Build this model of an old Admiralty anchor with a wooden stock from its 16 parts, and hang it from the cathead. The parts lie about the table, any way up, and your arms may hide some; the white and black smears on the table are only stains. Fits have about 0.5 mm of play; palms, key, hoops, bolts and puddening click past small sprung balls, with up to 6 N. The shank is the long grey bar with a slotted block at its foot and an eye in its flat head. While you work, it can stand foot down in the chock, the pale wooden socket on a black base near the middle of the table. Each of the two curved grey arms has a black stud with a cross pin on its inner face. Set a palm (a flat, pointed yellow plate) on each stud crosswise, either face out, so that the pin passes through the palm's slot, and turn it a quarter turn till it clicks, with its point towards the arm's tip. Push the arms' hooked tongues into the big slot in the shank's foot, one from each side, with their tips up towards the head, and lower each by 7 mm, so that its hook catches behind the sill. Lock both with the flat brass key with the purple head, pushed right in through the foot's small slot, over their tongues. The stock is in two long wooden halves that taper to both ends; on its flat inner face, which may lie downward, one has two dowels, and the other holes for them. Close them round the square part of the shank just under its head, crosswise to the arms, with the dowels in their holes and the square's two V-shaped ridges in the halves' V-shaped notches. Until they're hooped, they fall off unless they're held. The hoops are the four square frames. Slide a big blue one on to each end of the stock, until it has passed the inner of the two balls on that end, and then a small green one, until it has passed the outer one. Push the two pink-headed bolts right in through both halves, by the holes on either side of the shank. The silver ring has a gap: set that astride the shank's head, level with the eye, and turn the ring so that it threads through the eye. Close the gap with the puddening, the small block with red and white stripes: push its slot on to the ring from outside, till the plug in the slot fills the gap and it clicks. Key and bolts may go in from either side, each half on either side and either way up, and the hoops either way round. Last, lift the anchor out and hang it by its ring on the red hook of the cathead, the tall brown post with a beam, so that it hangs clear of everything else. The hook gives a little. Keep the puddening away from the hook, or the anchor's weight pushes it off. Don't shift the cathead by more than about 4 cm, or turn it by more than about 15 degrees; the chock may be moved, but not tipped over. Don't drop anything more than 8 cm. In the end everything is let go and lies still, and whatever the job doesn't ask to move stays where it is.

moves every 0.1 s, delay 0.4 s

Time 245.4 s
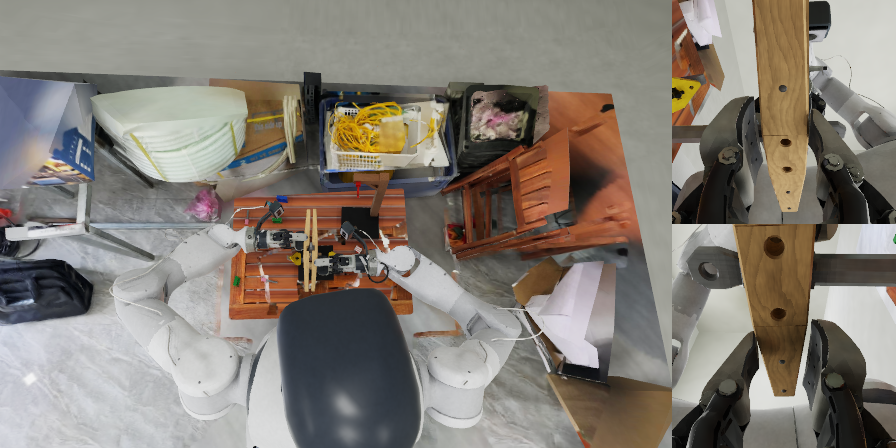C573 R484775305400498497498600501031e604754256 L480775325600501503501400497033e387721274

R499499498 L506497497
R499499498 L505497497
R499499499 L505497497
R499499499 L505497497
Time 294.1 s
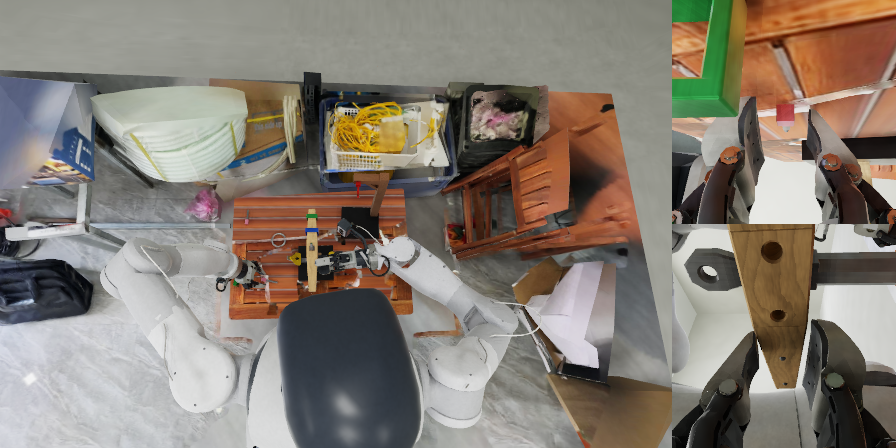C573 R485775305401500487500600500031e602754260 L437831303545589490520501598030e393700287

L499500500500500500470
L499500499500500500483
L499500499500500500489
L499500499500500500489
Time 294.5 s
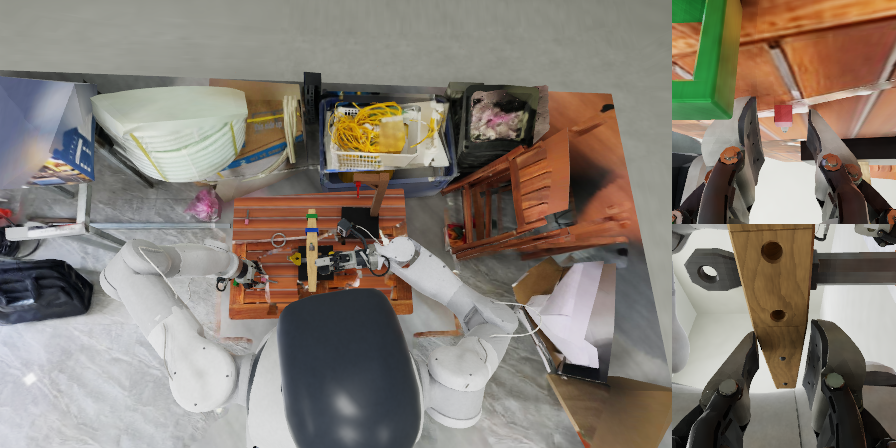C573 R485775305401500487500600500031e602754260 L437831303545589490520501598024e392701286

L499500499500500500489
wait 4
L500487500
L500474500
L503458505501497500490
L505449506502495499490
L510446509502495498490e475472466
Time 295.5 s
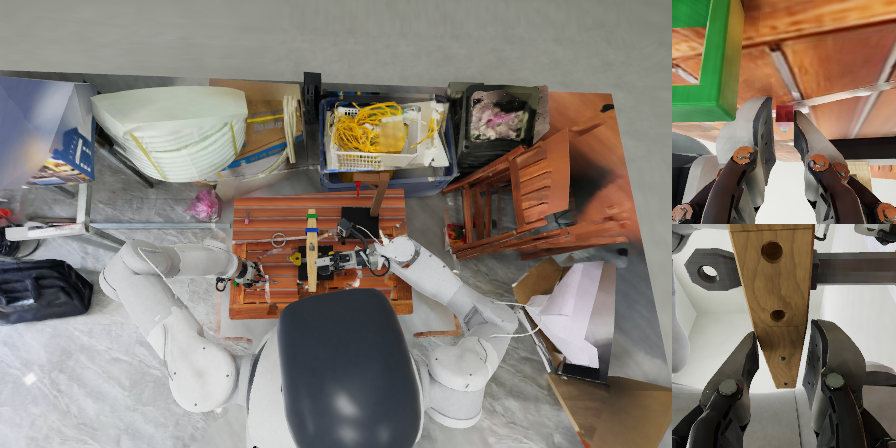C573 R485775305401500487500600500031e602754260 L436830302545589490520501598011e391700285

L512446510501495498490e477479464
L517446513502495497490
L519447514503496498490
L523449513503496498490
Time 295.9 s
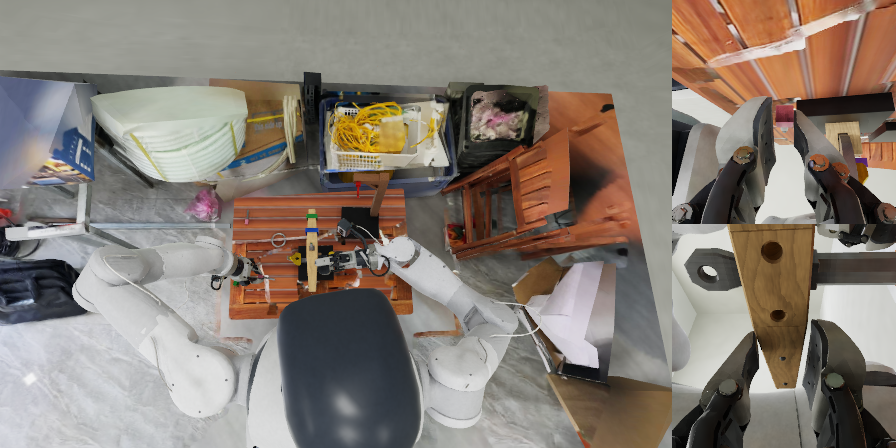C573 R485775305401500487500600500031e602754260 L437814303545589492516501599011e385689278

L526450513502496498490
L532456512502496498490
L537461512503495499490e503491501
L528476506502497499490e503496504
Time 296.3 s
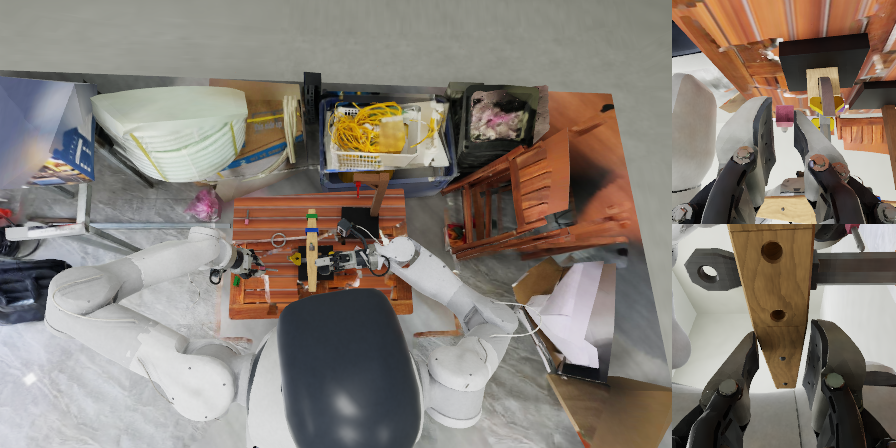C573 R485775305401500487500600500031e602754260 L443793306547588497508500600011e378682267

L518489503
L509497502
L508498501
L507498501500499500490
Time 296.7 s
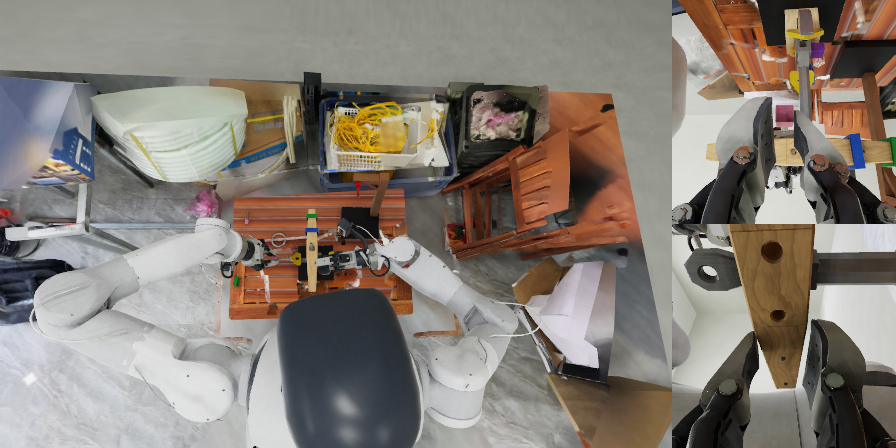C573 R485775305401500487500600500031e602754260 L454779310549587501500498600011e378677264

L507498500
L507498500
L506498500
L503499500
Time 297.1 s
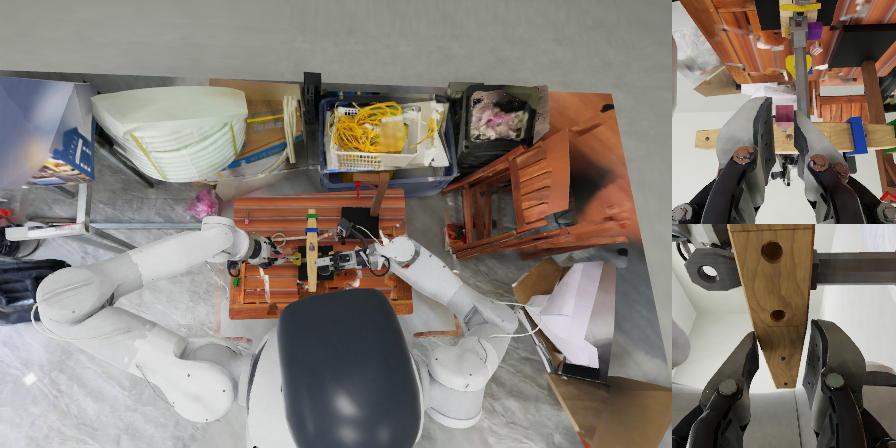C573 R485775305401500487500600500031e602754260 L460776311550586503500497600011e379676267

hold
hold
hold
L503499501500498500490
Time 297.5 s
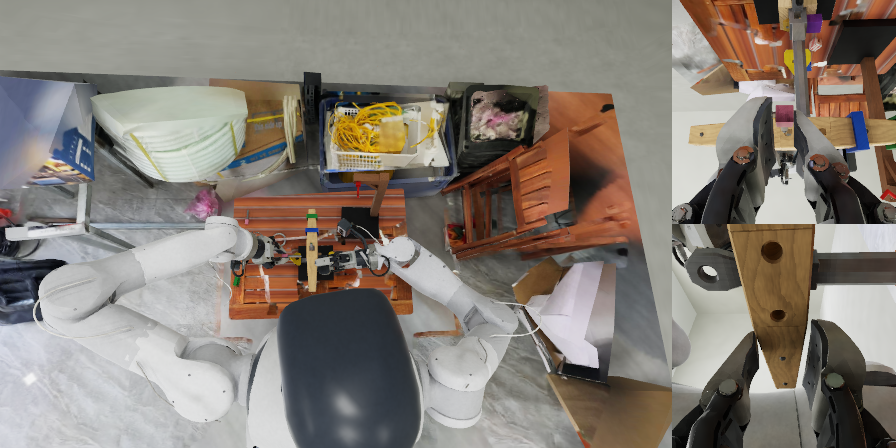C573 R485775305401500487500600500031e602754260 L462775311550586503499497600011e380675268

L506499502501497501490
L506499501501498501490
L503499499
hold
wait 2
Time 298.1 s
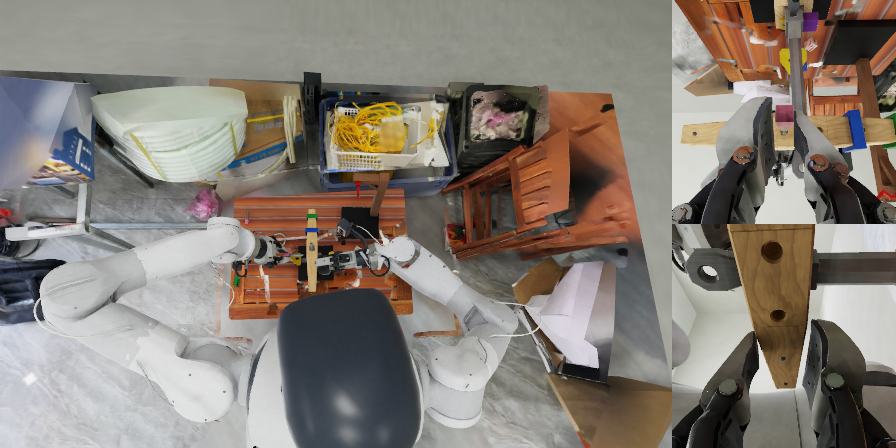C573 R485775305401500487500600500031e602754260 L464775312549587505496496600011e381675269

hold
L502500500
L504501501
L505501500
L504500500
L504500501
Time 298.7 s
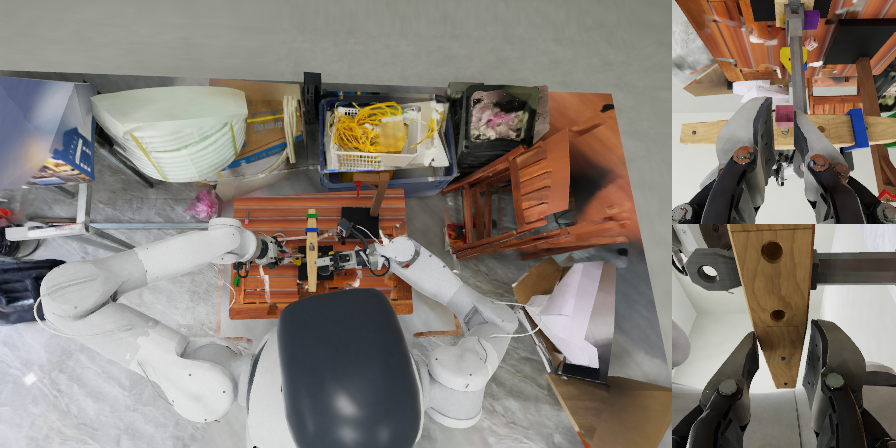C573 R485775305401500487500600500031e602754260 L464774312549587506496496600011e381675269

L505500500
L505500500
L505500500
L506500500
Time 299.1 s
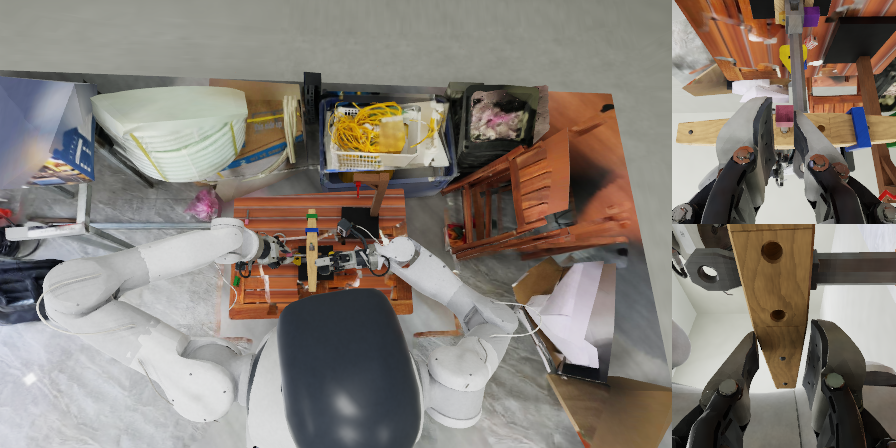C573 R485775305401500487500600500031e602754260 L466775312549587506496496600011e382674271

L507500500e501505504
L507500500e500506503
L508500500
L508500500
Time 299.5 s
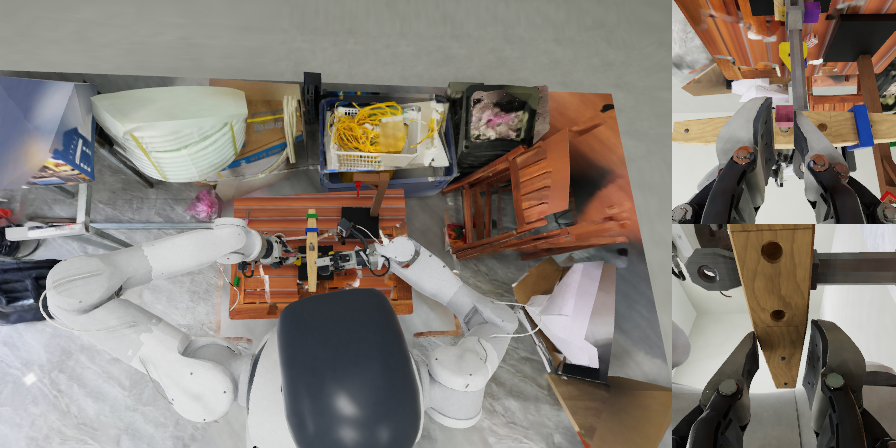C573 R485775305401500487500600500031e602754260 L468775312549587506496496600011e383674272

L507500500
L507500500
L508500500
L507500500
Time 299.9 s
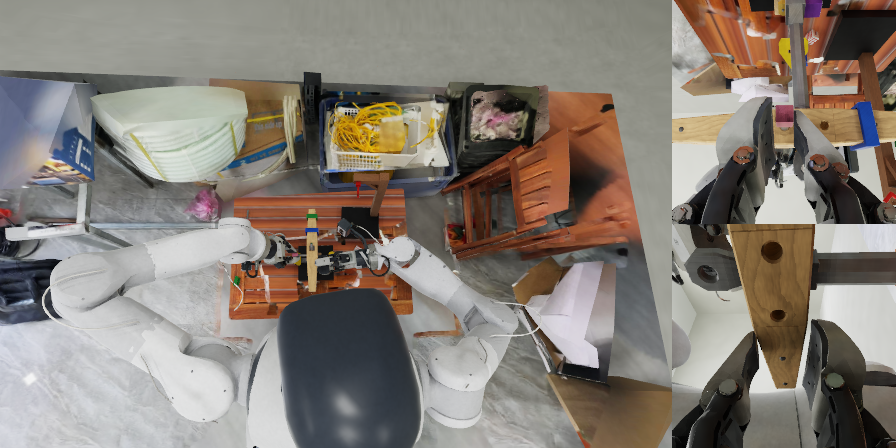C573 R485775305401500487500600500031e602754260 L470775312549587506496496600011e384675274

L506500500e500506502
L506500500e499508502
L505500500
L503500500
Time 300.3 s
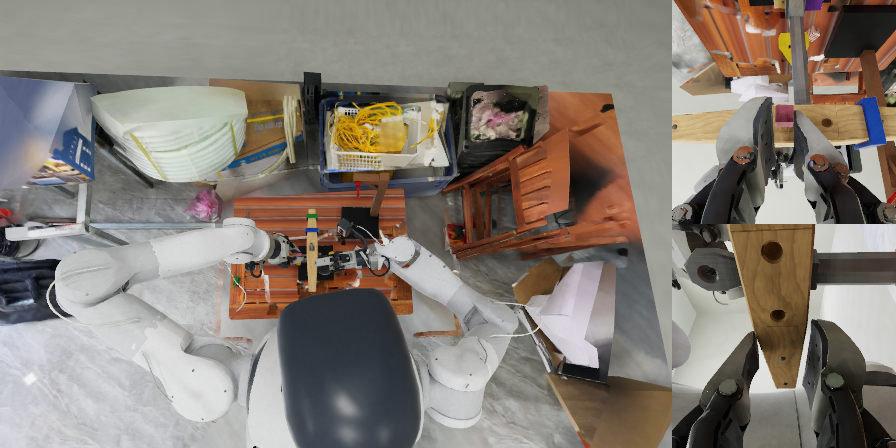C573 R485775305401500487500600500031e602754260 L473775312549587506496496600011e385675276

hold
hold
hold
hold
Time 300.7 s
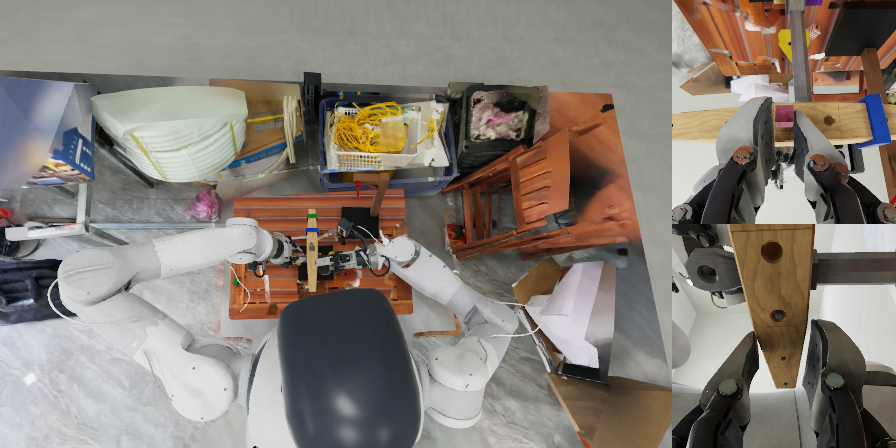C573 R485775305401500487500600500031e602754260 L475775312549587506496496600011e385677276

L501500500500500500517
L500500500500500500517
L495503501500500500514
L490507502
L491506503
L492506502
L491506503e494509495
